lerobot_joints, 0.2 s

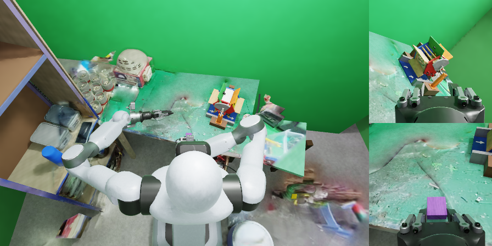R joints 10 70 -88 114 107 30 83, 429 -19 25, 71 -5 -71, -9 -100 -1, 39. L joints 8 -34 47 -76 -92 18 52, 532 90 171, 22 -97 -14, -67 -25 70, 49. Camera -128 30 1247, 48 -2 -88, -2 -100 1
{"right_j1.pos": 10.2, "right_j2.pos": 70.3, "right_j3.pos": -88.2, "right_j4.pos": 114.1, "right_j5.pos": 107.2, "right_j6.pos": 29.8, "right_j7.pos": 83.0, "right_grip.pos": 43, "left_j1.pos": 8.4, "left_j2.pos": -34.2, "left_j3.pos": 46.9, "left_j4.pos": -75.7, "left_j5.pos": -92.3, "left_j6.pos": 18.2, "left_j7.pos": 51.8, "left_grip.pos": 54}

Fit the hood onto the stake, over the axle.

{"right_j1.pos": 12.3, "right_j2.pos": 69.7, "right_j3.pos": -86.8, "right_j4.pos": 116.5, "right_j5.pos": 108.5, "right_j6.pos": 28.8, "right_j7.pos": 84.7, "right_grip.pos": 28, "left_j1.pos": 8.4, "left_j2.pos": -34.2, "left_j3.pos": 46.9, "left_j4.pos": -75.7, "left_j5.pos": -92.3, "left_j6.pos": 18.2, "left_j7.pos": 51.8, "left_grip.pos": 56}
